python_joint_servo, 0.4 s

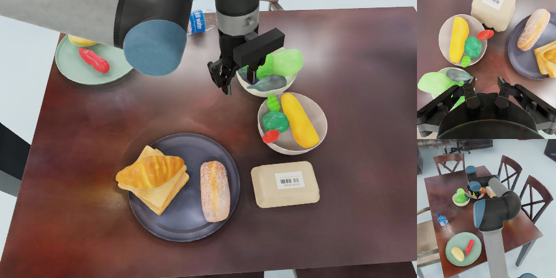R joints -189 -48 64 -114 -94 53, 801 -11 135, 12 -10 -99, -89 -46 -6, 56. Camera 702 -400 630, 4 45 -89, 100 -6 1
arm.servo_j([-3.299, -0.835, 1.117, -1.984, -1.648, 0.934])
arm.gripper.move(0.056)

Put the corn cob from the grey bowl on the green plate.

arm.servo_j([-3.325, -0.572, 0.697, -1.959, -1.700, 1.101])
arm.gripper.move(0.057)
